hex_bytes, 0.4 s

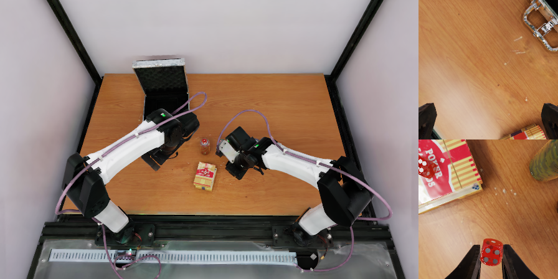R 68 886 400, -30 93 20, 57 1 82, 17. L -180 796 417, -32 92 23, 61 2 79, 88. Camera 965, -2 86 51, 100 2 0

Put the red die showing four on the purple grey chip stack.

7F2AB170A7517F4997FC2800800800800800800000
